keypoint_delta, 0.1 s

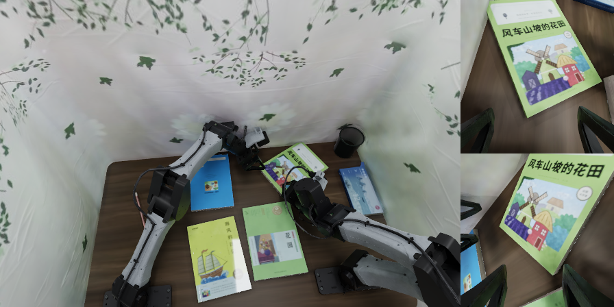R 185 847 385, -22 67 71, 75 59 -32, 54. L 83 849 511, 72 69 -5, 18 -25 -95, 83. Camera 919, -2 85 53, 100 2 0

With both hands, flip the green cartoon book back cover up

R498502500509505501503498501 L511513498500493486506500495
